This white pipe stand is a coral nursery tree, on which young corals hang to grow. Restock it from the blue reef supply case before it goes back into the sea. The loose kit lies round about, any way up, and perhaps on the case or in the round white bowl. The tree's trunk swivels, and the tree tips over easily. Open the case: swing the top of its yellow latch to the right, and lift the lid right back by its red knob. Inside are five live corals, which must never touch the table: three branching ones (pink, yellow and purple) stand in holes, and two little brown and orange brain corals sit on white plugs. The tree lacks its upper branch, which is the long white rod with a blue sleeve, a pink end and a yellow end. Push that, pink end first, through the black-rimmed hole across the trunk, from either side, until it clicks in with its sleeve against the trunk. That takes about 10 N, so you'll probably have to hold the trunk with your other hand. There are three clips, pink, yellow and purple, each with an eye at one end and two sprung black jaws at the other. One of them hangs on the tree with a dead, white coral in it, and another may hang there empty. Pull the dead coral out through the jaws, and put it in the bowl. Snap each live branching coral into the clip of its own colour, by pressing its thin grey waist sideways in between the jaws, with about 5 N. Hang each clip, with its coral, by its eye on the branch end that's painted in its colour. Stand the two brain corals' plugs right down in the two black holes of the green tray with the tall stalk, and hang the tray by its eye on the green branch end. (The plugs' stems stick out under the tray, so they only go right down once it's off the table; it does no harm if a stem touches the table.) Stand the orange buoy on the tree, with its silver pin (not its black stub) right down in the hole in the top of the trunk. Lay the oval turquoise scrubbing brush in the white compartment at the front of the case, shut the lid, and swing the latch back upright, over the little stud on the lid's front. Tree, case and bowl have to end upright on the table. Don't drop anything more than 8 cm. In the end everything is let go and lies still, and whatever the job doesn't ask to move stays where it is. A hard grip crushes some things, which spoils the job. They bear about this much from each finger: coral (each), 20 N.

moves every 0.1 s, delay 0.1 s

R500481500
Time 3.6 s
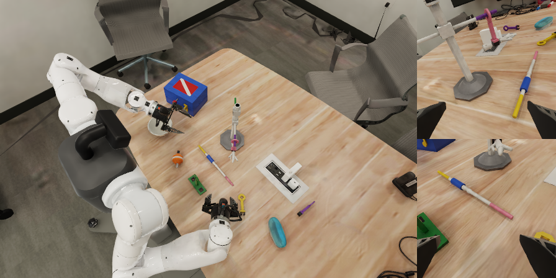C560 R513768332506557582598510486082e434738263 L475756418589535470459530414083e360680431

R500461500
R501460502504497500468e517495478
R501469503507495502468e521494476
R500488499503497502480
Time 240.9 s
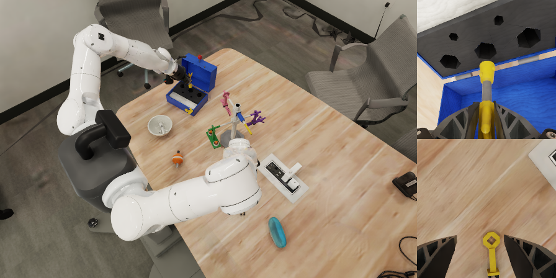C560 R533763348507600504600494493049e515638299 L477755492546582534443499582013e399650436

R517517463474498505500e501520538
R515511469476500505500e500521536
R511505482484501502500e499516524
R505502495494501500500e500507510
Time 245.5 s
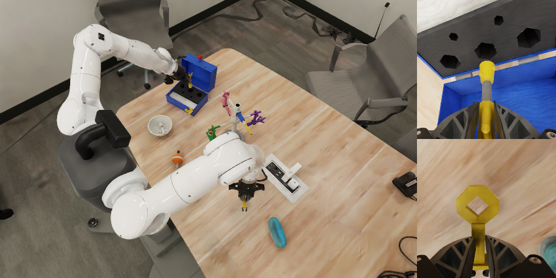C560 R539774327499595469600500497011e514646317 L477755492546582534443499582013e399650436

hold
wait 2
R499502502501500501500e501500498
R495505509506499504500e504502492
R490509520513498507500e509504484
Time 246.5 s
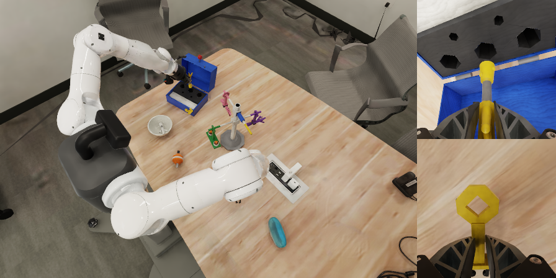C560 R532778340483599498598517505011e519649305 L477755492546582534443499582013e399650436

R483484538532492514500e512517455
R486475534533491513500e509519451
R490467524533490510500e505520449
R494463514533488507500e500520449
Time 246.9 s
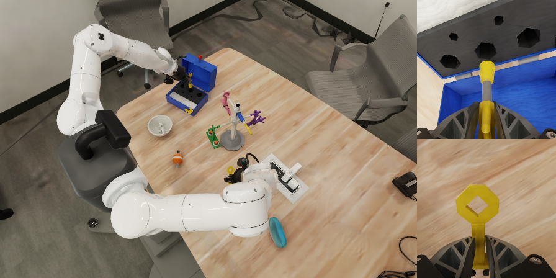C560 R525770355463584539592527529011e523656286 L477755492546582534443499582013e399650436

R497462502531488504500e496520451
R500465491528488500500e492519453
R501469482524488497500e489517456
R502474477521489496500e487516461
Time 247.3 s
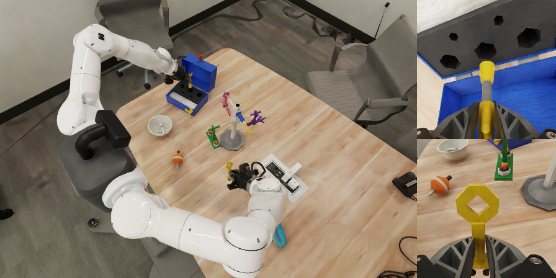C560 R523755354450560562583511555011e521664266 L477755492546582534443499582013e399650436

R503480476517491495500e487514467
R503487477513493494500e488510474
R502491482509495495500e490507481
R501495489505497497500e494504489
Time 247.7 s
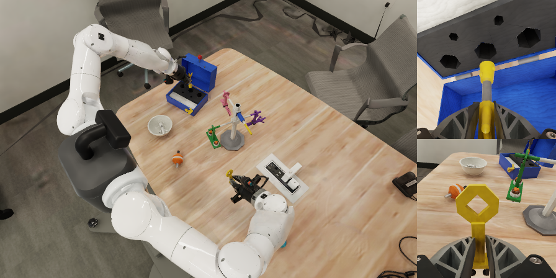C560 R524748344446550568575492566011e516669254 L477755492546582534443499582013e399650436

R501497496502499499500e498502496
hold
hold
hold
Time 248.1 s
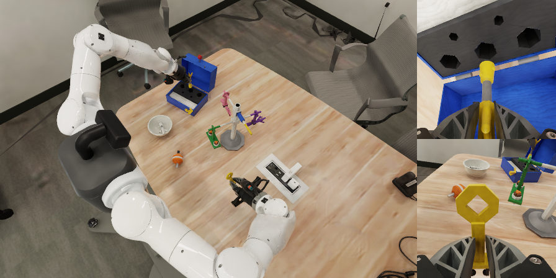C560 R524747342445549568573489567011e514670251 L477755492546582534443499582013e398650435

hold
L499497485496498502500
L498494470491496505500
L499492464489496506500
L502495464490496504500
L503499463490495503500
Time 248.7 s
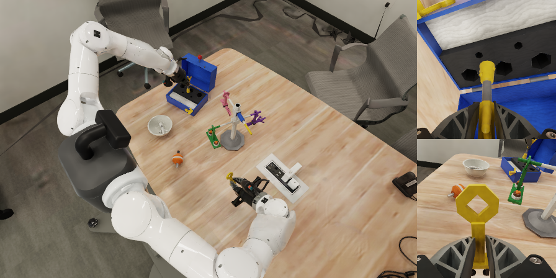C560 R524747342445549568573488567011e514670251 L475754480538589525437505577013e398646434

L502502463490495503500
L504502464490494502500
L504503463489494501500
L504504464490494501500
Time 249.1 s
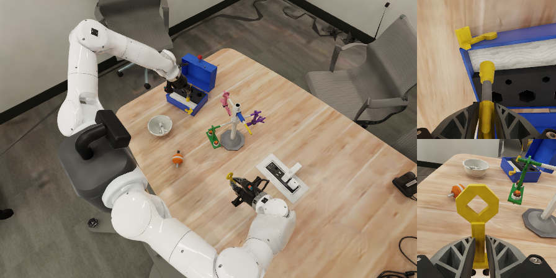C560 R524747342445549568573488567011e514670251 L476755465533593514429515569013e398644433

L503505465490494501500
L503505463489494501500
L503505465489494501500
L503506464490494501500
